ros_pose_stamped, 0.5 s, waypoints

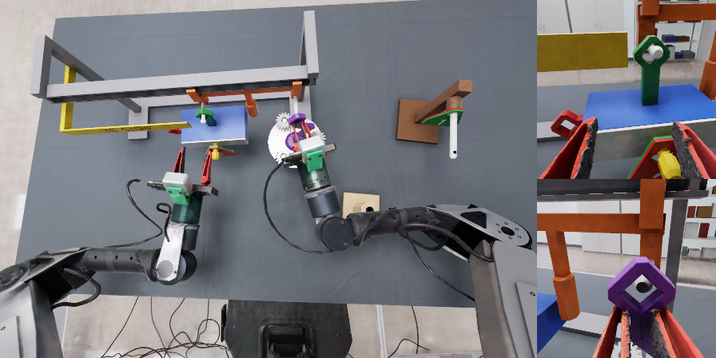R 493 -35 215, 96 27 5, 27 -96 1, 12. L 437 183 197, 99 -13 -6, -13 -99 -4, 51. Camera 304 -8 717, 15 7 -99, -2 -100 -7
right_pose: {position: {x: 0.4925, y: -0.0351, z: 0.2150}, orientation: {x: -0.683, y: -0.095, z: -0.718, w: 0.094}}
right_gripper: {position: 0.0116}
left_pose: {position: {x: 0.4371, y: 0.1829, z: 0.1972}, orientation: {x: 0.727, y: -0.061, z: 0.683, w: 0.029}}
left_gripper: {position: 0.0507}

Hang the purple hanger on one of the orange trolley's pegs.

right_pose: {position: {x: 0.4994, y: -0.0350, z: 0.2141}, orientation: {x: -0.684, y: -0.093, z: -0.717, w: 0.097}}
right_gripper: {position: 0.0000}
left_pose: {position: {x: 0.4374, y: 0.1830, z: 0.1973}, orientation: {x: 0.727, y: -0.062, z: 0.683, w: 0.028}}
